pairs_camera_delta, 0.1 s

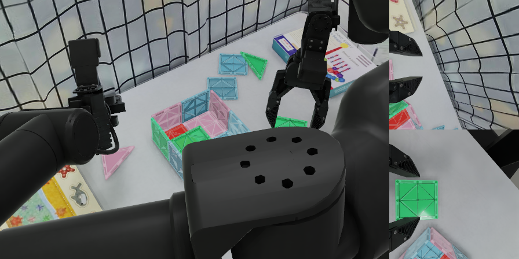R 200 -3 1031, -9 85 53, -98 -18 12, 74. L -188 -53 967, -12 -17 98, 99 -12 10, 40. Camera 872, 0 -64 -77

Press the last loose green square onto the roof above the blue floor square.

R: position x=-28 y=-20 z=-17 rotation rx=+2.2 ry=-7.4 rz=-6.2 grip=-10 | L: position x=+0 y=+0 z=+0 rotation rx=+0.0 ry=+0.1 rz=+0.0 grip=-1
